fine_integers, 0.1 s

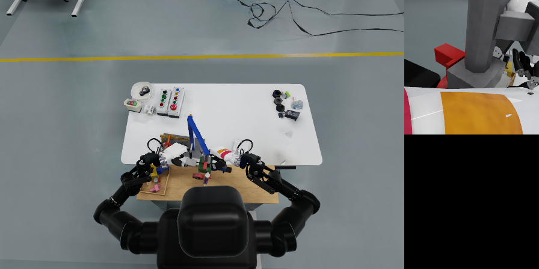R 331 -1 221, -39 84 -37, 88 46 13, 20, tips -70 114 181, -80 165 200, -69 120 144, -87 119 134, -108 124 126. L 347 84 187, -37 -67 -65, 92 -37 -15, 35, tips -1 138 172, 4 197 183, 17 144 132, 32 153 122, 53 161 116. Camera -15 8 1237, 44 1 -90, 1 -100 -1
33063,-123,22110,-9880,-17974,-8257,1982,-7011,11415,18066,-7972,16456,19985,-6910,11983,14448,-8703,11932,13401,-10791,12420,12645,34676,8424,18669,20816,15024,-10815,3541,-65,13822,17158,405,19705,18330,1659,14356,13168,3230,15269,12226,5316,16132,11613

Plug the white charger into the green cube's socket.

33036,-107,22109,-9863,-17970,-8248,408,-7012,11387,18073,-7969,16420,19979,-6910,11983,14448,-8703,11932,13400,-10791,12420,12645,34485,7494,18769,20836,14914,-10837,1973,-65,13810,17162,408,19684,18330,1658,14356,13166,3230,15269,12226,5316,16132,11613
